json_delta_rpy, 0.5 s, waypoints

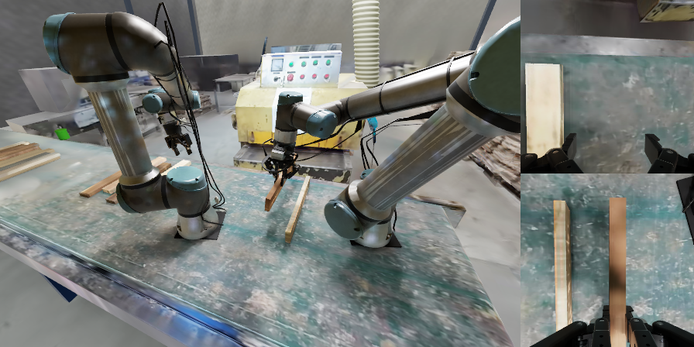R 112 1 130, 2 10 -99, 29 95 10, 18. L 374 492 117, -7 -21 -97, -30 -93 22, 81. Camera -564 -2 571, 85 9 -51, 9 -100 -4

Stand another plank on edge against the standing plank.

{"right": {"position": {"x": -45.1, "y": -29.9, "z": -74.4}, "rotation": {"roll": -5.8, "pitch": 1.3, "yaw": 0.8}, "grip": 0.00}, "left": {"position": {"x": -10.5, "y": 95.3, "z": -35.0}, "rotation": {"roll": 12.0, "pitch": -3.8, "yaw": 0.5}}}
